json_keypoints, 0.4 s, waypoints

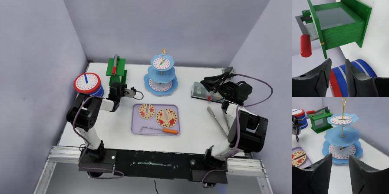R 387 -263 274, 60 79 12, 79 -61 0, 31. L 448 271 110, 92 1 -39, -39 0 -92, 26. Camera -194 35 921, 56 3 -83, 6 -100 1
{"right": {"points": [314.6, -357.4, 259.3, 366.9, -247.4, 274.2, 407.4, -278.6, 273.9]}, "left": {"points": [337.3, 269.9, 156.0, 439.0, 271.5, 88.2, 456.9, 271.5, 130.9]}}

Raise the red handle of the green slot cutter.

{"right": {"points": [314.5, -357.2, 259.3, 366.6, -247.1, 274.1, 407.5, -278.4, 273.8]}, "left": {"points": [343.9, 272.3, 153.1, 446.3, 277.2, 86.6, 463.6, 278.1, 129.3]}}
